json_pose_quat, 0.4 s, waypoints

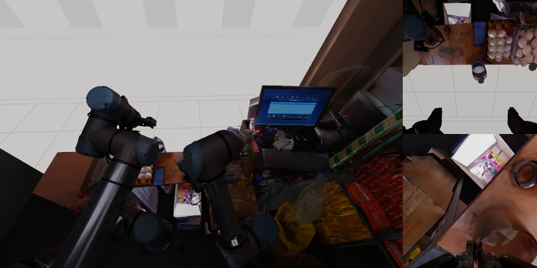R 402 21 64, 27 -28 -92, 72 69 0, 7. L 380 293 614, 48 -2 -88, 0 100 -2, 87. Camera -118 37 1161, 64 -2 -77, -2 -100 1
{"right": {"position": [0.402, 0.021, 0.064], "rotation": [0.182, 0.384, 0.902, -0.078], "gripper": 0.007}, "left": {"position": [0.380, 0.293, 0.614], "rotation": [0.246, -0.003, 0.969, -0.010], "gripper": 0.087}}

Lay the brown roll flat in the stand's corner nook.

{"right": {"position": [0.281, -0.071, 0.077], "rotation": [0.230, 0.497, 0.834, -0.075], "gripper": 0.000}}
